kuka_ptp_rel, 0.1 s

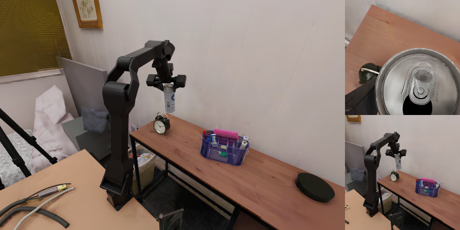R joints 17 103 111 -65 0 -7, 424 129 292, 51 16 -84, 39 -92 7, 53. Camera -129 -315 549, 69 52 -49, 61 -79 3

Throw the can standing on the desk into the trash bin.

PTP_REL {A1 3.23, A2 1.11, A3 1.25, A4 -0.18, A5 -0.06, A6 -1.41}
GRIP(48.6)
